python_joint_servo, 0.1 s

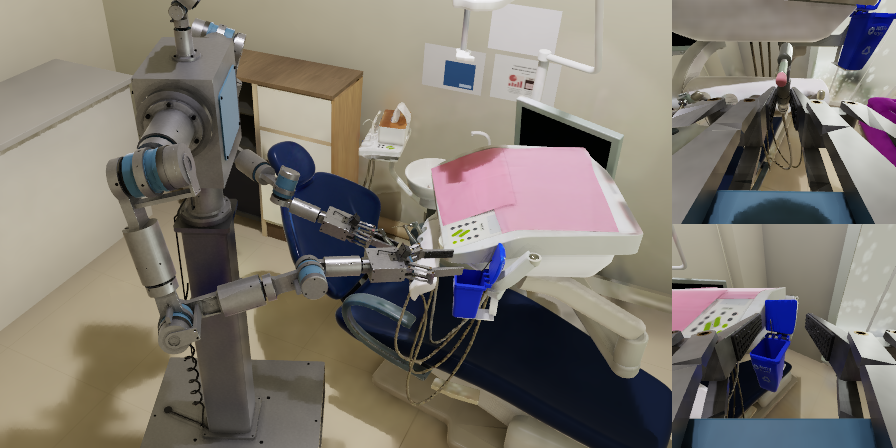R joints 105 -76 -105 -90 9 16 9, 635 -210 1180, 97 22 -10, 22 -97 -1, 59. L joints -71 -94 139 -97 -100 -39 110, 504 91 1003, 93 -18 -31, -19 -98 0, 17. Torso joints 248. Base. Camera 403 -1509 2172, -3 82 -56, 100 4 0
right.servo_j([1.833, -1.330, -1.841, -1.564, 0.160, 0.284, 0.150])
right.gripper.move(0.059)
left.servo_j([-1.248, -1.635, 2.428, -1.698, -1.747, -0.687, 1.915])
left.gripper.move(0.017)
torso.move(0.248)
base.move(0.000, 0.000, 0.000)

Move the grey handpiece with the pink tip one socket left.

right.gripper.move(0.060)
left.servo_j([-1.163, -1.594, 2.465, -1.811, -1.730, -0.717, 1.946])
left.gripper.move(0.000)
